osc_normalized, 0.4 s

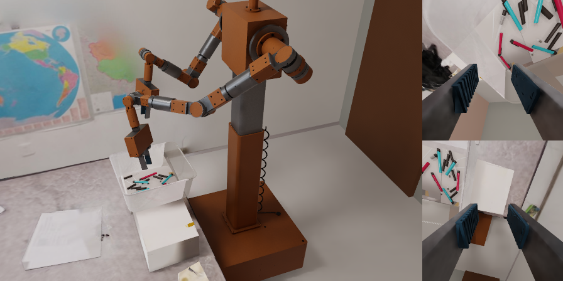R 450 -222 384, 17 5 -98, 26 -97 0, 38. L 520 107 326, -12 29 -95, -55 -81 -18, 41. Base. Camera 728 1519 1408, -28 -78 -56, -94 34 0

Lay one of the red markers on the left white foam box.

[0.000, 0.000, -0.173, 0.000, 0.000, 0.000, 0.17, -0.003, 0.001, -0.175, 0.000, 0.000, 0.000, 0.08, 0.000, 0.000, 0.000]
